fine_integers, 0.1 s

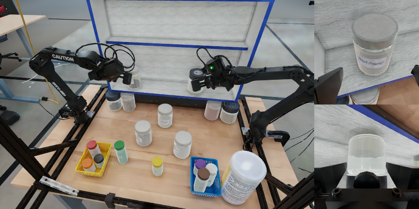R 191 -176 220, 70 48 -54, -57 82 0, 80. L 135 223 260, 82 -22 -53, -27 -96 0, 79. Camera -604 -89 740, 74 14 -66, 16 -99 -2
19109,-17634,21958,-6386,20609,3501,7978,13458,22327,26033,26189,-3593,14484,7886

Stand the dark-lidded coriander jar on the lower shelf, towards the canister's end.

19425,-17658,21219,-6416,20594,3495,5973,13460,22341,26045,26179,-3599,14488,7980
